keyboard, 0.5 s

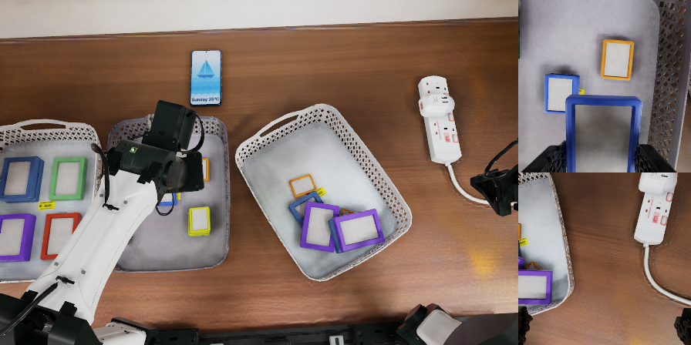R 391 644 241, -25 82 52, 95 11 28, 88. L -151 756 288, -2 95 32, 100 -1 8, 38. Camera 905, 0 93 36, 100 1 0

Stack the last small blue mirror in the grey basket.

L> a44 f69 w8 k3 q2 j1 x38
